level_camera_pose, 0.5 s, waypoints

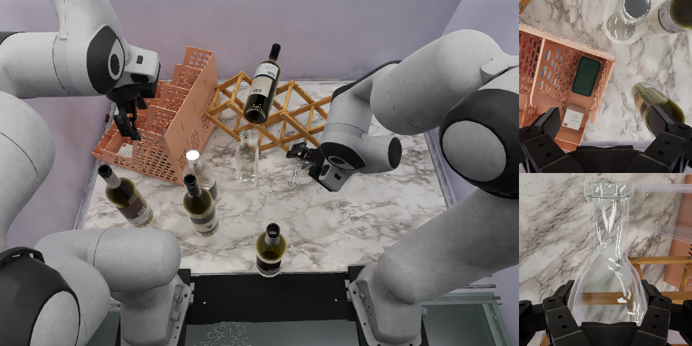R 123 840 523, -55 74 40, -72 -65 22, 60. L -280 620 493, 0 100 1, 2 1 -100, 85. Camera 935, 1 87 50, 100 -1 0
R531710381445574540428435522060 L430655373500600501502501400085

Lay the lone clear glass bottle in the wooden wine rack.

R532714385445574539427435521020
